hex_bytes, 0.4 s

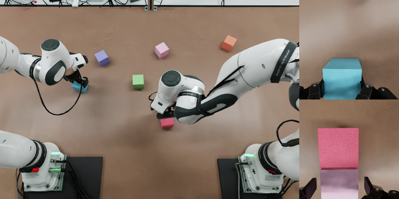R 76 982 330, 0 100 0, -99 0 -15, 89. L -393 982 474, 0 100 -1, 96 0 -28, 59. Camera 1022, 0 93 36, 100 0 0

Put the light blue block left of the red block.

7C87AD6058008008000177E686360D7FF802807CB6
